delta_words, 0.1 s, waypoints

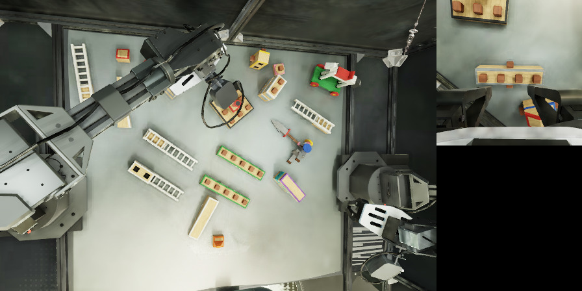R 470 514 -174, -1 100 -1, 94 1 -35, 34. L 77 630 161, 1 100 0, -71 1 -71, 49. Camera 711, 24 97 -4, 97 -24 0

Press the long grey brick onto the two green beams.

R right 1 tipaway 0 open 1 L right 1 down 3 near 2 tipaway 0 close 1
